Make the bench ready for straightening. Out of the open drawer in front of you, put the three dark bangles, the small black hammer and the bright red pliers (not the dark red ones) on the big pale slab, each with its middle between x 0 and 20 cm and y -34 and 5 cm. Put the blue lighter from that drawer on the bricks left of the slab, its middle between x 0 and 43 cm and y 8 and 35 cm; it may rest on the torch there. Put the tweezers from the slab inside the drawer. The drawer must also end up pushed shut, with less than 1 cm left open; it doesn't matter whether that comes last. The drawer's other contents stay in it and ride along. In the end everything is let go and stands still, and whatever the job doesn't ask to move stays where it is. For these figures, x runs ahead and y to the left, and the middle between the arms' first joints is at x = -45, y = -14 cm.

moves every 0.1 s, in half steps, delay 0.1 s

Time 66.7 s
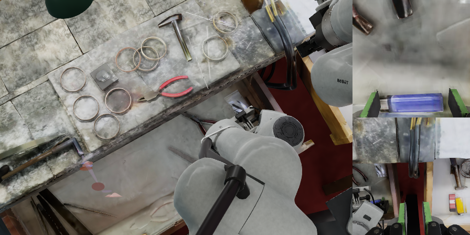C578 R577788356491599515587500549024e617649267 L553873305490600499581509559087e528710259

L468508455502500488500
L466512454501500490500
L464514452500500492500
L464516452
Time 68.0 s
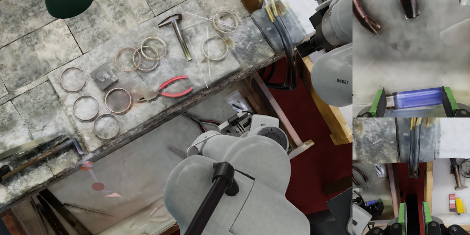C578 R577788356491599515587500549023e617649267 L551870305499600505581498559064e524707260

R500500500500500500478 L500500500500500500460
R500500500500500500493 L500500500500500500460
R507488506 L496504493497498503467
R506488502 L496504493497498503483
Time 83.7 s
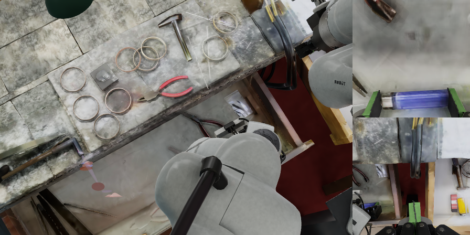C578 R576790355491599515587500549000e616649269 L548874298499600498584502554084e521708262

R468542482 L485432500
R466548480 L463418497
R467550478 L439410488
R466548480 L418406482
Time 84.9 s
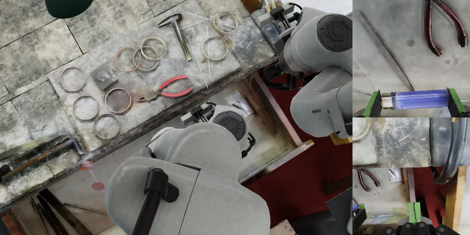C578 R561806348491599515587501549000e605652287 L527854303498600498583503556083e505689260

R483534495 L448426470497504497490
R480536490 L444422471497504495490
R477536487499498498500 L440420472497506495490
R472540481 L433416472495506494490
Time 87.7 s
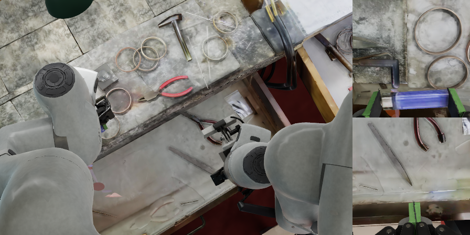C578 R535835292493599513586500550000e562671268 L449809309499600492583505555084e469662233

R488522409 L426522530498502491490
R485522410 L424520532498502491490
R485524410 L425520534498502493490
R485532416 L428518533500504494490
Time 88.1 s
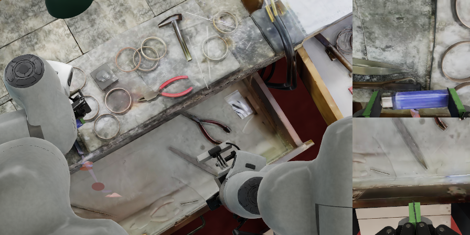C578 R532838279492599512586501550000e560673259 L437811312499600491583505555084e464665237

R485538423 L434516533500504494490
R493532448 L458512523500504492490
R495542469 L469510520500504492490
R498546485 L478506517500504492490
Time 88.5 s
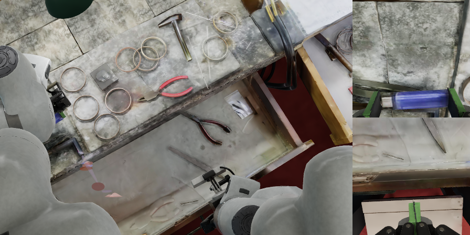C578 R529843268492599512586501551000e558677251 L426813316500600490583506555084e460670241

R498548491 L483504514500504494490
R500538494 L489502509502502494490
R501534498 L493502508502502494490
R502528501 L496502505502504494490
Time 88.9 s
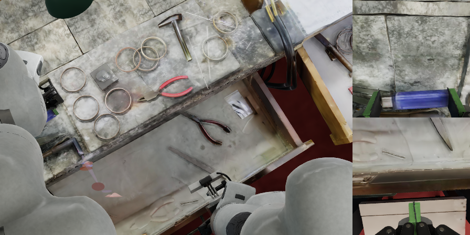C578 R528849266493599513586500551000e554683249 L422814318500600490583506555084e458672242

R501524502 L499500504502504492490
R501522502 L499500504500504492490
R501518502 L501500502500504492490
R501518502 L503500503502502494490
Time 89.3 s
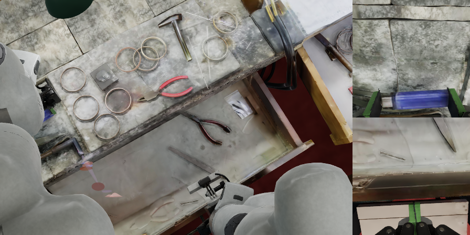C578 R528853267493599514586499551000e551687248 L421815318500599490583506555084e457673243

R504516501 L507500504502502494490
R504514501 L510498503502502494490
R504508499 L510498503502502494490
R504504499 L510498503502502494490
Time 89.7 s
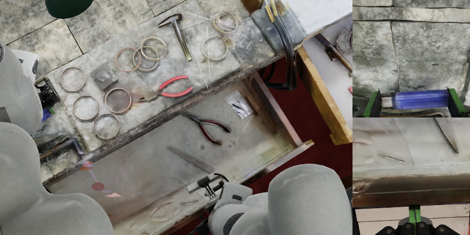C578 R528855267493599514586499551000e550690248 L420815319500599490583506555084e457673243

R504500499 L510498503502502494490
R504496499 L508498500502502494490
R504496499496504499500 L506498500
R506496500496504499500 L504498499
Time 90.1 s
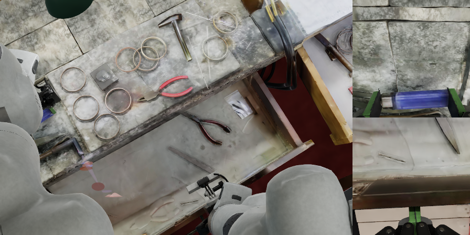C578 R528856267493599514586499551000e549691248 L421815319502600490584504554084e457673243

R504496499
R504494499
R502494499
R502494499
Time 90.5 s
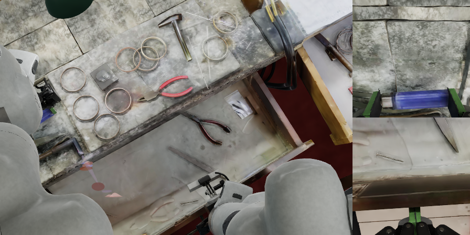C578 R528856267493599512587500549000e548691250 L421815319502600490584503554084e457673243

R501492498
R501492498
R502492499
R502492499
R502494499
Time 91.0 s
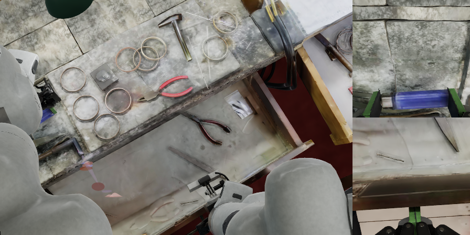C578 R528856267493599512587500549000e549691250 L421815319503600491584503554084e456673243

R504494499
R506496500
R506498502
R506498502
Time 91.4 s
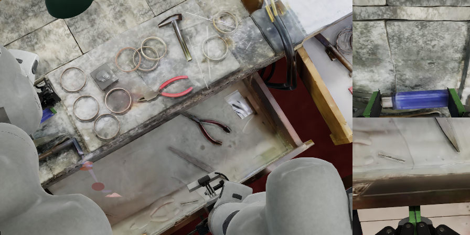C578 R528856267493599512587500549000e549690250 L421815319503600491584503554084e456673243

hold
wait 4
R493500510 L499514502
R488498519 L501532504
R481496528502500501500 L500542506
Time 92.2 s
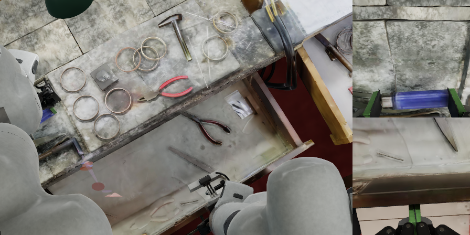C578 R528855267493599512587500550000e549690250 L421815319503600490584503554083e456673243

R477496537 L500552508
R466496550507500504500 L498550512
R456496562509500505500 L495544515
R444496577512500508500 L495532517
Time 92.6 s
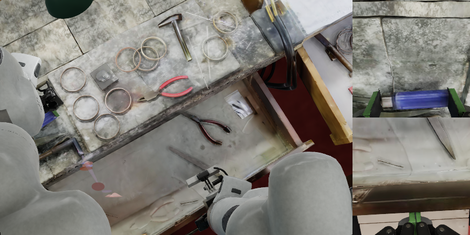C578 R527854270493599513587500550000e549689252 L422819318504599489584503554083e456675244

R430494602518502510500 L492524519
R415492625521502513500 L492518519
R417492619519504512500 L493518517
R412492628521504515500 L493518517
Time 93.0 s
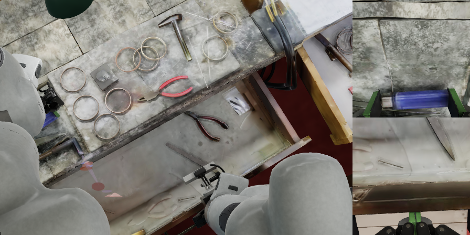C578 R524854275492598516586499551000e549689252 L422820318504599490584502554083e455676245

R408494633523504515500 L494518515501500502514
R404494638524502518500 L494518513
R414498620523502515500 L497514510
R413496624523502515500 L499478504
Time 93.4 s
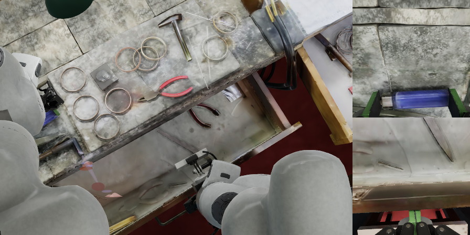C578 R519852283490597520586499551000e549690252 L422822319504599490584502554086e455677246

R410496628524502518500 L499442496
R420498616523502515500 L498438493
R413496624524502518500 L506420479
R409496631526502518500 L512410466
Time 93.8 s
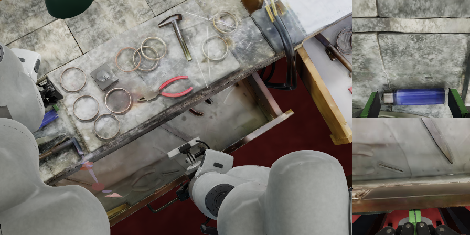C578 R514852290487596524586499550000e548691252 L421819322503600492584502554087e455676246

R417498617522502517500 L515426463
R412496626524502518500 L522432454
R408496633526500518500 L527438450
R417498619524500518500 L527452452
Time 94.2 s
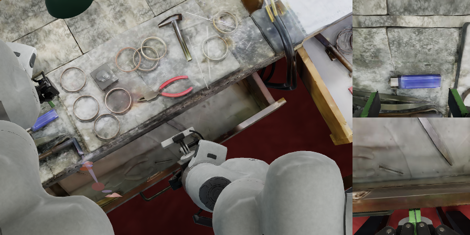C578 R509851298485595529587499549000e546693253 L421810321502600491584503553087e457672242

R413496624523500515500 L526456456
R412496626519500514500 L523460457
R413496624517498513500 L522468463
R415496623514500510500 L520474466
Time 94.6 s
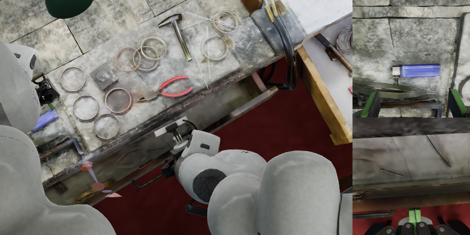C578 R504850306483593533587499549000e545695254 L422807319501600491585503553087e459669240

R420496614512500510500 L520478468
R427498604512500510500 L519480470
R435500593512498510500 L519480470
R439500584512498510500 L516480474
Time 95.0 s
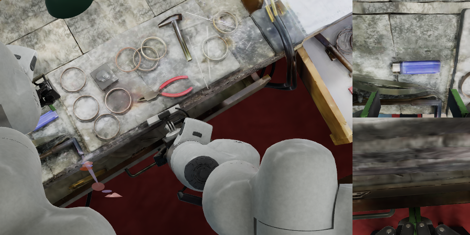C578 R500849313482592534587499548000e544696258 L423806318502600491584503554087e460668238

R442500581510498507500 L512482481
R442500581510498507500 L505488489
R442500581510496507500 L501496496
R439500584510498507500 L498502501
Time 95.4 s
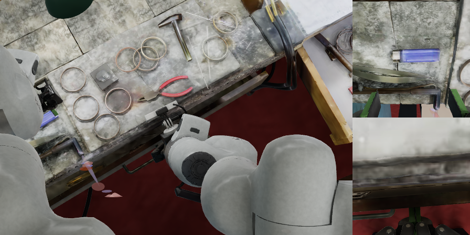C578 R498849314482592534587499549000e544696259 L425803314502599490584503554087e461665236

R439498584510498509500 L496506505
R440498582510498509500 L496508505
R454500563512498510500 L496506505
R467500542512498510500 L496506505
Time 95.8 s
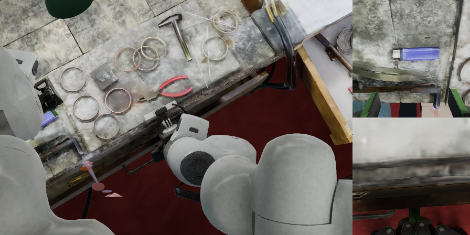C578 R498849314483593534587499549000e544696259 L425803314502599490584503554087e462665235

R479502521512498510500 L496506505
R494504500512498510500 L496506505
R508502479512498510530 L496506505
R523502465510498507530 L496506505
R524504469509498505528 L496504507
R525494478507500504516 L496502507
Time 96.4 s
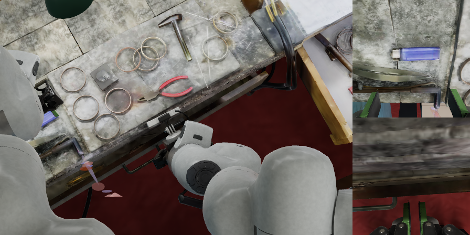C578 R500849310481592535587499550020e544697254 L425803314503599490584503554087e461665235

R521484492507502506505 L495502509
R520478497507502506500 L496500507
R515478500505502506500 L499500504
R511476497505502506500
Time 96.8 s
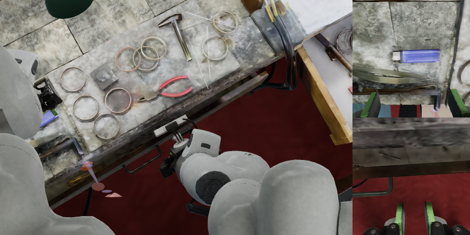C578 R504848307480591536586499550030e546696250 L424804315503599490584503554087e461666236

R507474496503502505500
R507474496503502505500
R507476496503502505500
R504480499505502506500
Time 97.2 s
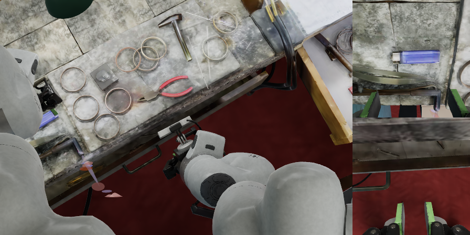C578 R506846306480591536586499550030e547694249 L424804315503599490584503554087e461666236

R504480499505502506500
R504480501505502506500
R499484502505502506500
R497486503505502506500
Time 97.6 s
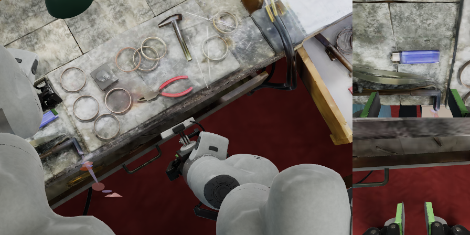C578 R508844305481591536586498550030e548692248 L424804315503599490584503554087e461666236

R494488505505502506500
R494490507503502505500
R492490506503502505500
R492490506503502505500
R494492505503502505500
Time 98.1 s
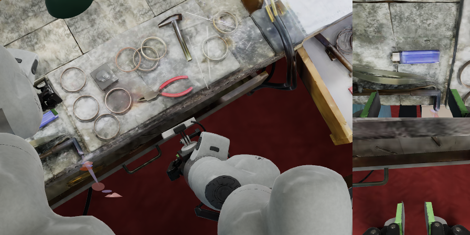C578 R508844305480591537587499550030e549692247 L424804315503599490584503554087e461666236

R496496501
hold
hold
hold
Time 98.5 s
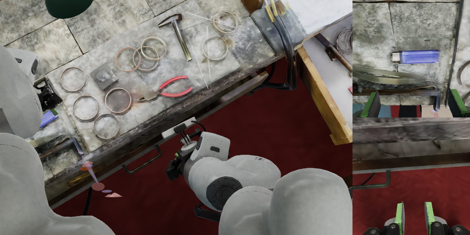C578 R507843305479590538587500549030e549692247 L424804315503599490584503554087e461666236

R501502504
R501502504
hold
hold
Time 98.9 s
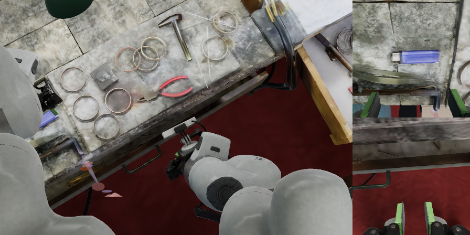C578 R507842305479590538587500549030e549692246 L424804315503599490584503554087e461666236

hold
hold
hold
hold
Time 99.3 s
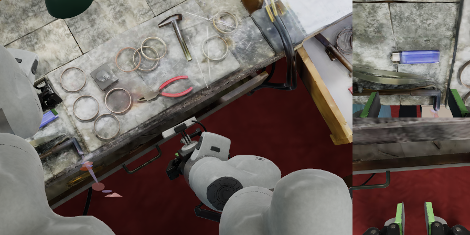C578 R507842305479590538587500549030e549692246 L424804315503599490584503554087e461666236

hold
hold
hold
hold
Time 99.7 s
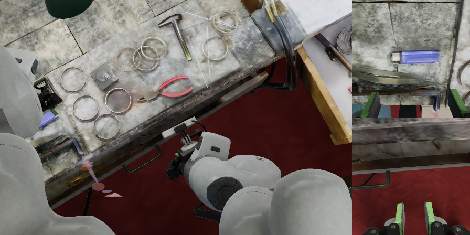C578 R507842305479590538587500549030e549692246 L424804315503599490584503554087e461666236

done
